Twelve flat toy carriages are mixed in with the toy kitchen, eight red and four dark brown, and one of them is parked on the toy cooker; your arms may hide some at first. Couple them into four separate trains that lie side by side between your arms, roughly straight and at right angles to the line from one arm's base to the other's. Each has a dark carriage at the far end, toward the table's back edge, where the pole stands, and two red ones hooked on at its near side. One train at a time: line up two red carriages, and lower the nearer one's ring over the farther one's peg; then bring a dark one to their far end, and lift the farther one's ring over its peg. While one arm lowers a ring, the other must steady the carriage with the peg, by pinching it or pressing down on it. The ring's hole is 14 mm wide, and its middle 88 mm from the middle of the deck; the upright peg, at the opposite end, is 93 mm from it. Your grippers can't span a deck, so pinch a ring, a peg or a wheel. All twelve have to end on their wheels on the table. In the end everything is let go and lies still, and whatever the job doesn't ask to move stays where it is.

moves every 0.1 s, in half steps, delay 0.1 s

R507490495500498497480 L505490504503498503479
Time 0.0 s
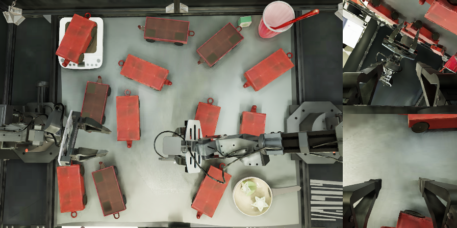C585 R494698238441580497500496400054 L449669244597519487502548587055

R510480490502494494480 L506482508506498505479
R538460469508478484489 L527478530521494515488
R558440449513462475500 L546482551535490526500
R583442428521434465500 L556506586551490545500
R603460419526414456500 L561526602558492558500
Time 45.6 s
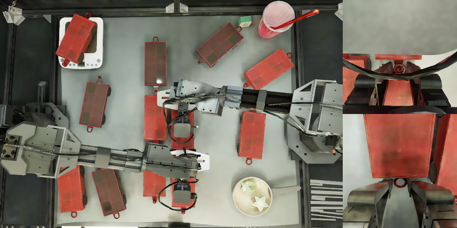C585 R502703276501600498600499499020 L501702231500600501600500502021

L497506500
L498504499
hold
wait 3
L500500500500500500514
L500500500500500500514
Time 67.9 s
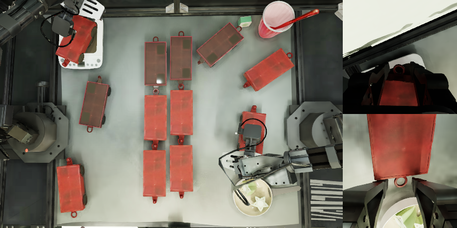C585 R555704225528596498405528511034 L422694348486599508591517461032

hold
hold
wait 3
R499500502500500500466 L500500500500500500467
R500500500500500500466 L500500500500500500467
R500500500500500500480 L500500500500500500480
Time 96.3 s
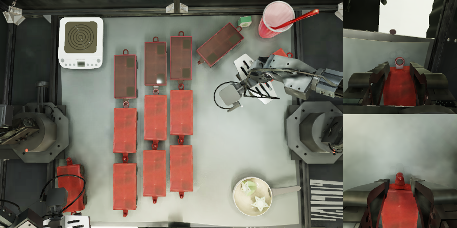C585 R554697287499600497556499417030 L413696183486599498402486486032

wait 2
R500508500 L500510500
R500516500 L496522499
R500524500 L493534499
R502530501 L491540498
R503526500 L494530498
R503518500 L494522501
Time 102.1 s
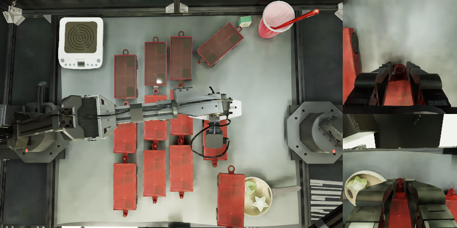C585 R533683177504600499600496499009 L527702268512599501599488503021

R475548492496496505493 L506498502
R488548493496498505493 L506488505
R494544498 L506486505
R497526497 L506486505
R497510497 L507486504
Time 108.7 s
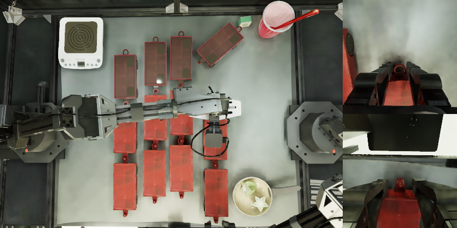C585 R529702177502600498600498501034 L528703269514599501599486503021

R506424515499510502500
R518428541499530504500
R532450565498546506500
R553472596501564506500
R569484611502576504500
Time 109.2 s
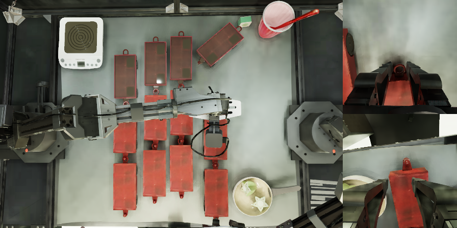C585 R534691184501600497598499480034 L528703269514599501599486503021

R580488620503584503500
R587492624503586503500
R588496629503590503500
R587500634504594501500
R580502639506598499500
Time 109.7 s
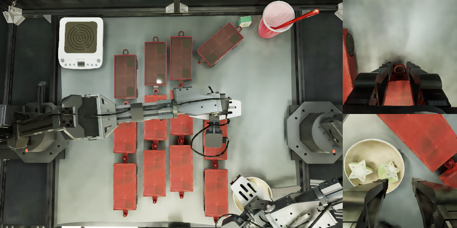C585 R550688208496600498564501423034 L528703269514599501599486503021

R579504643507600498500
R571504647507602498500
R564504652507604495500
R554506654506608492500
R544506653506608492500
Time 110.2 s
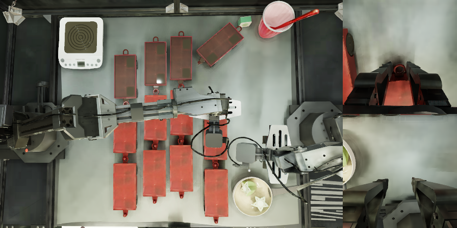C585 R564686243496600503479503402034 L528703269514599501599486503021

R534508653505608491500
R526506654503608490500
R513506654500606490500
R499502655502604491500
R486502652502602491500
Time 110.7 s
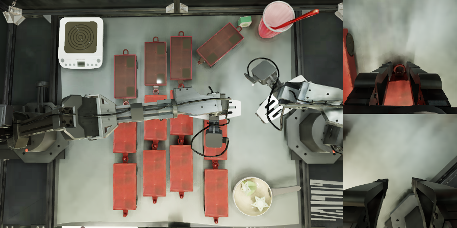C585 R568686274504600505418506443034 L528703269514599501599486503021

R479502651499600492500
R471502648498594493500
R467502644498592493500
R463504636498586493500
R460502630498580493500
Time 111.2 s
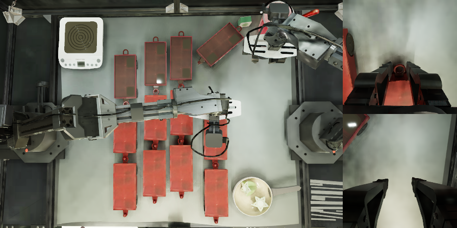C585 R560685310509600499403509523034 L528703269514599501599486503021

R458502623497576495500
R456500616497572495500
R461500600497562495500
R467500587498552496500
R477518559498534499500
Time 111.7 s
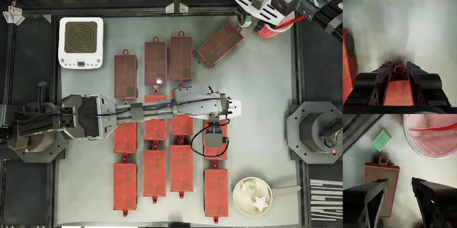C585 R551685335509599491429513569034 L528703269514599501599486503021

R488536537498520499500
R498550519498510499500
R502554510
R505540504
R508528499
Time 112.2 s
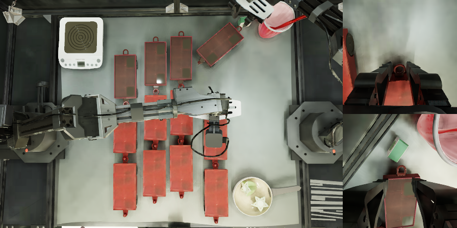C585 R548694340508599490434512575034 L528703269514599501599486503021

R511518496
R511512496
R511508496
R511506496
R511506496
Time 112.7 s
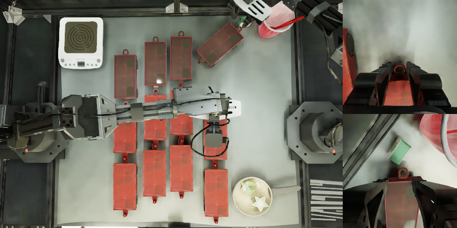C585 R548695340508599490435512575034 L528703269514599501599486503021

R511506496
R508506496
R507504498
hold
hold
hold
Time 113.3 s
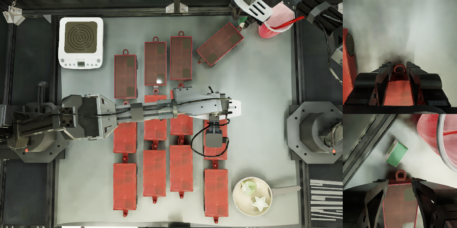C585 R549696340509599489435514575034 L528703269514599501599486503021

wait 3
R500510500
R501520498
R503534497
R505540497
R505534497
R503524500
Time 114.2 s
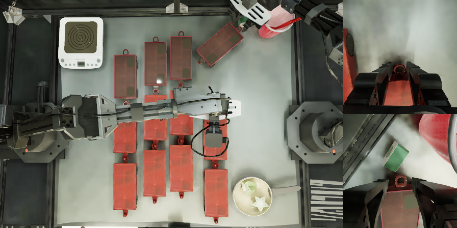C585 R550701339509599489435514575034 L528703269514599501599486503021

R501512498
R500506500
hold
hold
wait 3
R500500500501500498466
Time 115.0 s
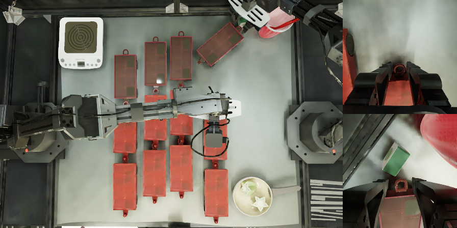C585 R550704339509599489435514575034 L528703269514599501599486503021

R500500500501500498466
R500500500500500500480
R500498500500500500484
R500500500500500500484
R498500499500500500484
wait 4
R500490500
R500478500
R497442500
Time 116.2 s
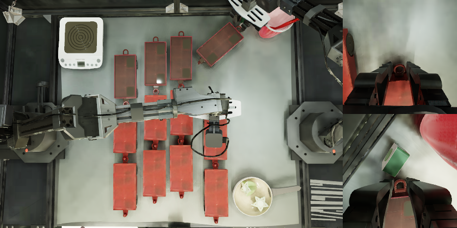C585 R551704339510599489436515575017 L528703269514599501599486503021

R495406503
R479398503505484504490
R466410498506470505490
R437446479505436507490
R412472466505412507490
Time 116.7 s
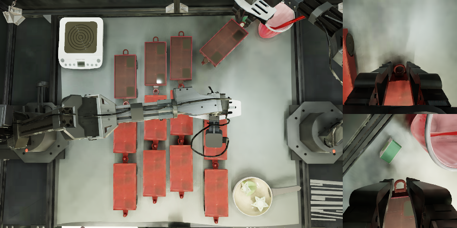C585 R549692337512599488428517567017 L528703269514599501599486503021

R398504457505400507490
R399532456503400505490
R423548470502426504490
R444550483503452505490
R468542497503476505490 L501492498
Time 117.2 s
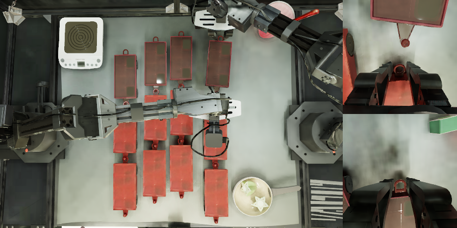C585 R530698327514599499401514505017 L528703269514599501599486503021

R484534500503490503490 L500484500
R493522499 L503474505
R494512498 L505466509
R491504498 L507466524
R493500496 L507470539
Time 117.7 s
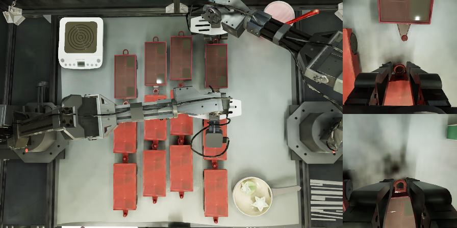C585 R530703328514599500401514502017 L527701269513599501599487502021

R493498496 L505478551500498497490
R491496498 L504488555497496497490
R493496496 L503496547
R494496498 L503500537
R494496498 L504502517
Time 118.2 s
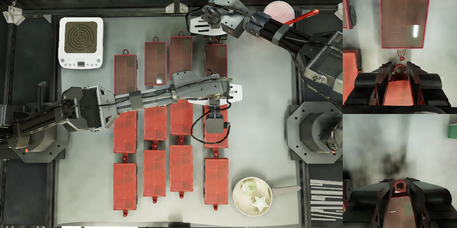C585 R529703327514599500401514501017 L527697279513599500599487504021

R497496500 L506502505
L507500498
R497496503 L507498495
R499496502 L507498498
R497496503 L507498498
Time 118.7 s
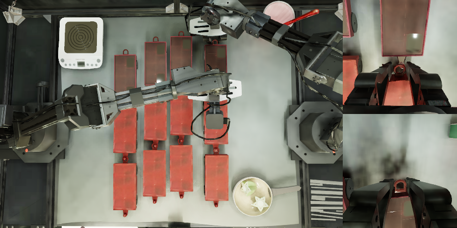C585 R529703327514599500401514501017 L527698281514599500599487505021

L504500498
hold
hold
R499496502
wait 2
L500502497
L502506494
L504506495
L502508494
L502508494
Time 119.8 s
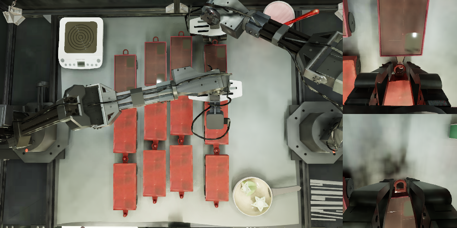C585 R529703327514599500401514501017 L528699281514599500599486504021

L502510494
L501512493
L498516493
L496520492
L496520492
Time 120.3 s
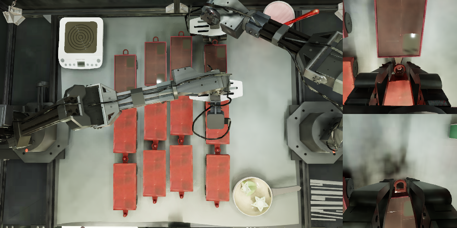C585 R529703327514599500401514501017 L529699281515599500599485505021

L495520493
L497518495
L497518495
L495518496
L495516496
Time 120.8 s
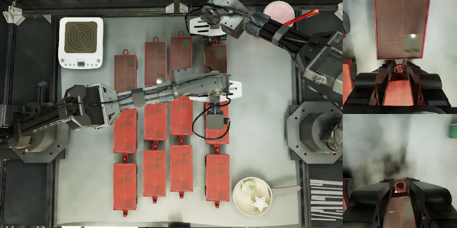C585 R529703327514599500401514501017 L529702281515599500599485505021

L495510496
L495508496
L495508496
L495508496
L495508496
L497506497
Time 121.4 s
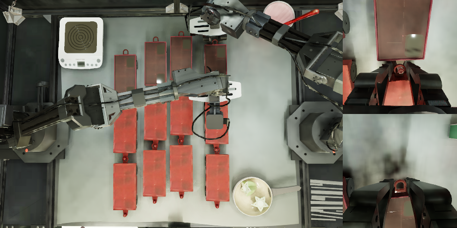C585 R529703327514599500401514501017 L528703281515599500599485505021

L498504496
hold
hold
hold
hold
R500502500500500500520 L500498500500500500516
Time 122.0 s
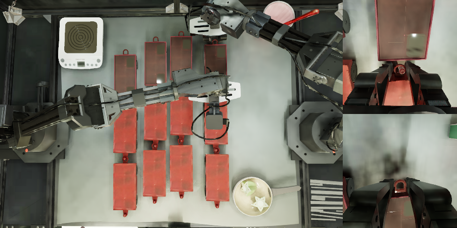C585 R529703327514599500401514501017 L528704281514599499599486504021

R500502500500500500520 L500498500500500500516
R500502500500500500516 L500498503500500500513
hold
hold
hold
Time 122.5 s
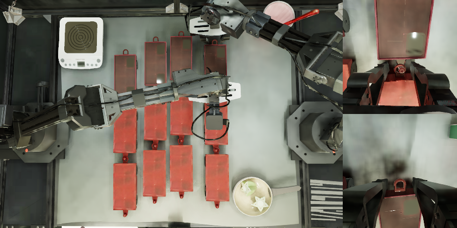C585 R529703327513599501401513501036 L528704281514599499599486504035

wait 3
R500492500 L499488502
R497482500 L499476502
R496454499 L492446504
R494428498 L487414500
R508422484499498504500 L471398497501500498500
R524430471501498506500 L455398494503498500500
R549438450499498507500 L422406488503498505500
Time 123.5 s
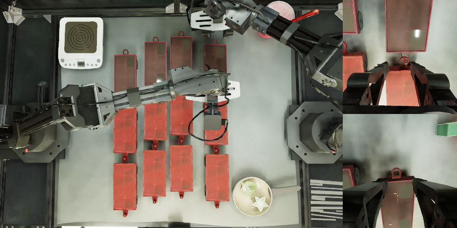C585 R530691326512599501401512501036 L524694280511599499599489504035

R568448437498500509500 L397412480502498510500
R579448430498500512500 L381410474501498511500
R583452428500500510500 L372412472503498513500
R587460432498502509519 L385448475503498513519
R584466432496502507519 L401486478501498511519
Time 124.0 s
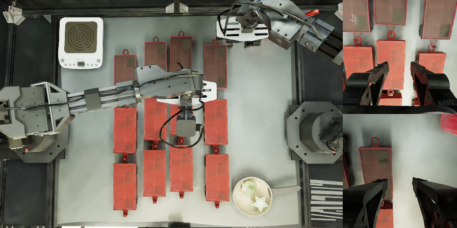C585 R545675311501600502400501500044 L499675276502600501600498504043

R569500445498502506511 L437520485501498508510
R555530455496500505500 L464538491
R536554472 L481534495
R521560487 L491520495
R512550495495502496500 L494506498
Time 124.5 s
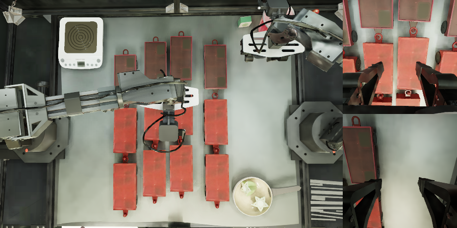C585 R555675302496600503400496500054 L492681274498600501600501504053

R509540495495502496500 L494500498
R508530496495500493500 L494498498
R508524496495500493500 L494498498
R507522498494500495500 L495498496
R507522498494500495500 L494496498
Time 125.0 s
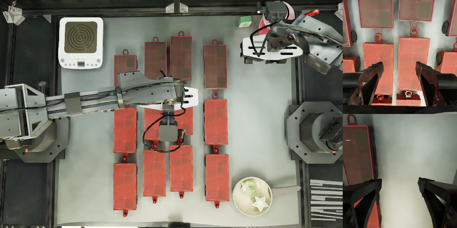C585 R555678302495600503400495500054 L492682274498600501600502504053

R508522496494500495500 L494498498
R507522498495502493500
R505518497497502495500
R504512498
R501506498
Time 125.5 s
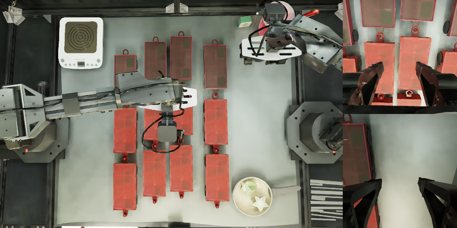C585 R556681302497600502400497500054 L491681274498600501600501505053

hold
hold
hold
hold
hold
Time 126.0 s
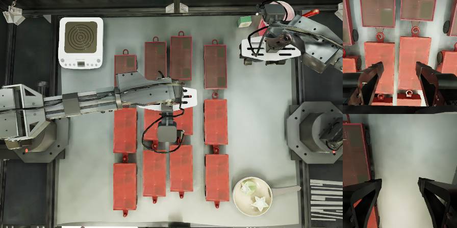C585 R556681302497600501400497501054 L491681274498600501600501505053

hold
hold
hold
hold
hold
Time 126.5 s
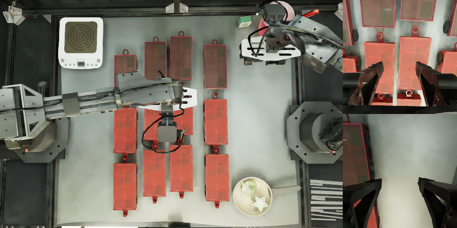C585 R556681302498600501400498501054 L491681274498600501600501505053

hold
hold
hold
hold
hold
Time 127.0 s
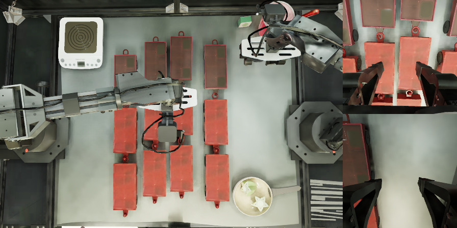C585 R556681302498600501400498501054 L491681274499600501600501505053

done
